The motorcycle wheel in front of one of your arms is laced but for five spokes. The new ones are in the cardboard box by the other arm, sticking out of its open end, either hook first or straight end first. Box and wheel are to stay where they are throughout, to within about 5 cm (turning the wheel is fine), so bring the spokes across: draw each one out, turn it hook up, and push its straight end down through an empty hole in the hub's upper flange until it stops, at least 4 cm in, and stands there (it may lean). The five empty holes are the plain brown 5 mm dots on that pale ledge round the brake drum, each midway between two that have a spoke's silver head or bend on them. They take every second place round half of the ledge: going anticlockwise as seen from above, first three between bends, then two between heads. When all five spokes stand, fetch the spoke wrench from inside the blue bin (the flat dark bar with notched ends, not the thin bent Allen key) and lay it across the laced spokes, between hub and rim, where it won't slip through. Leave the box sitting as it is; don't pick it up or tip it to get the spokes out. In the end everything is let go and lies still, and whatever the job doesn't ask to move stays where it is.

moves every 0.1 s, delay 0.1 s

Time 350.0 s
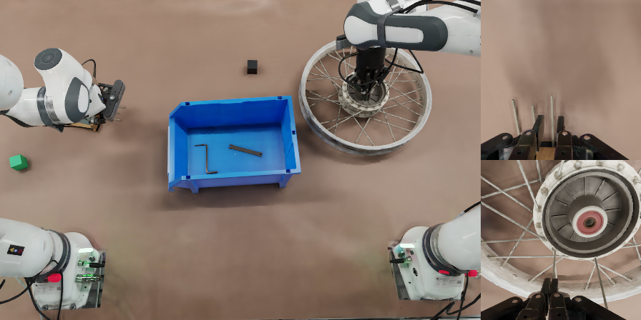C571 R595731379516589458594499534002e622610312 L389763381501600506475506403016e377609305

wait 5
R499501501
R499501502
R498502503
R498502503
R498503504
R498503504
R498504504
R498504505
R498505505
R498505505
R498506506
R498506506
R498507506
R498507507
R498508507
R498508507
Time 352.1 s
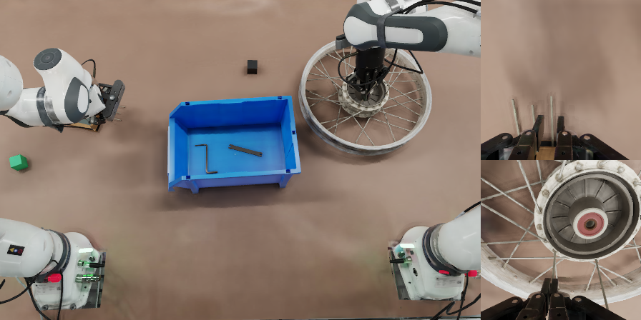C571 R595732380516590458594499534002e622610312 L389763381501600506475506403016e377608305

R497508508
R497508508
R497507509
R498506509
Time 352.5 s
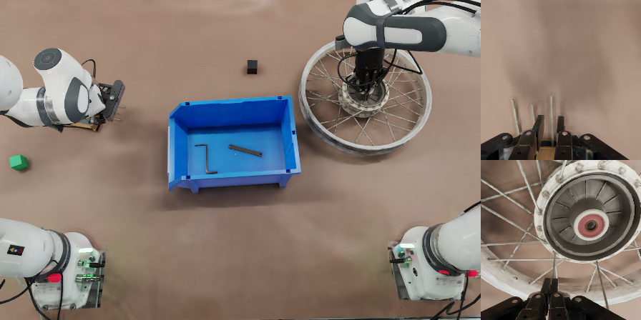C571 R595733380515590458594499534002e622610312 L389763381501600506475506403016e377608305

R498506509
R498506509
R498506509
R500500500500500500498
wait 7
R500501500
R500502500
R500504500
R500507500
R501510500
R501512500
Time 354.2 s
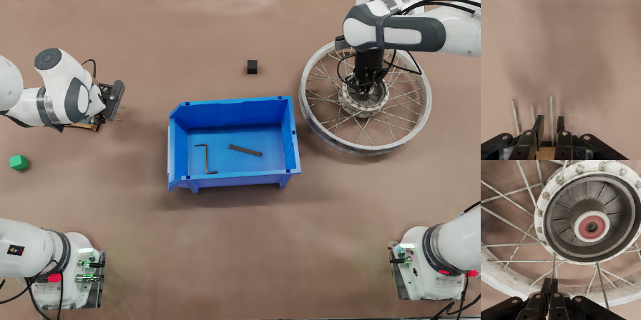C571 R595733380515590459594500534002e622610312 L389763381501600506475506403016e377608305

R501512500
R501513500
R501516501
R501517501
R501520501 L500503500
R502523501 L500506500
R500500500 L500500500
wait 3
R501500499
hold
R502500498
R503500497
R503500496
R504500495
R504500495
R504500494
R504500493
R505500493
R505500492
R505500492
R505500491
R505500491
R505500491
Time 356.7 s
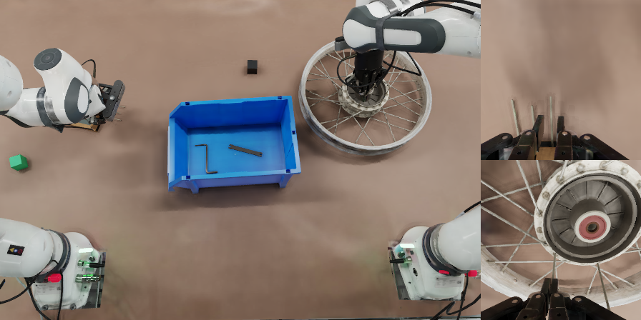C571 R595734380515590459594499534002e622610312 L389763380501600506475506403016e377608305

R505500491
R505501491
R505501491
R505501491
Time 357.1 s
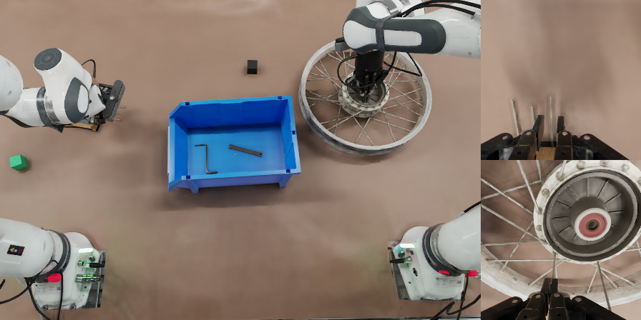C571 R595734379516590458594499534002e622610312 L389763380501600506475506403016e377608305

R505501492
R505500491
R505501491
R505501490
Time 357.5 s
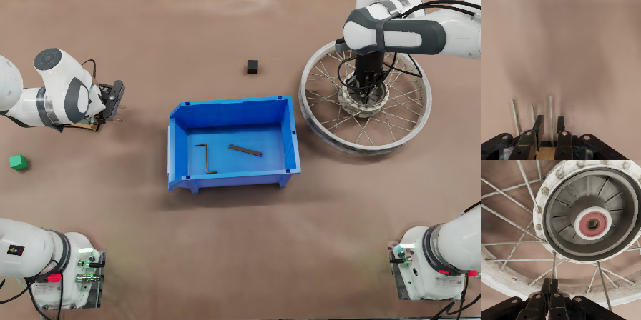C571 R595734379516590459594499534002e622610312 L389763381501600506475506403016e377608305

R505501490
R505501490
R505502490
R505502490
